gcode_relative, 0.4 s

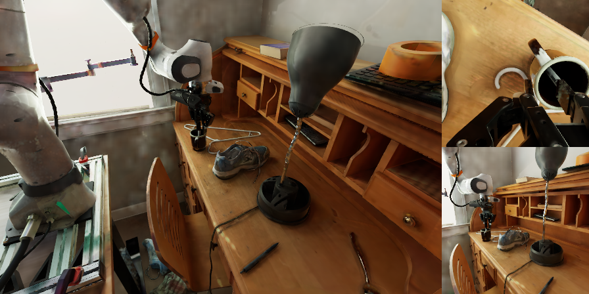R 494 156 117, -2 0 -100, -41 91 1, 28. Camera 246 -589 563, 34 75 -57, 91 -41 0

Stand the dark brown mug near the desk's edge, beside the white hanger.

G91 G1 X0.7 Y-0.4 Z-19.9 A0.0 B0.0 C0.0 S28.2
